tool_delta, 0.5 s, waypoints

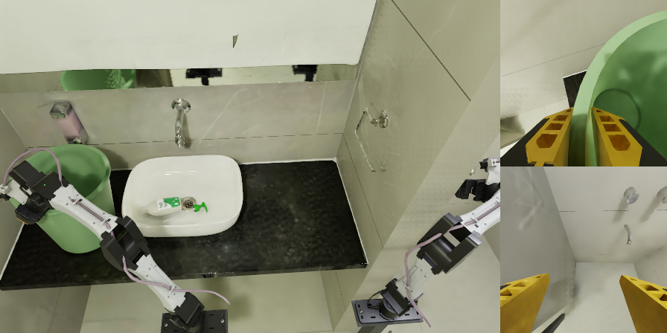R 700 854 684, -7 55 83, 100 3 7, 94. L -672 883 589, -68 73 9, 23 9 97, 19. Camera 1172, 0 75 66, 100 0 0

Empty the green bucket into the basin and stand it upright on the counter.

R500500500 L495491517503496486481
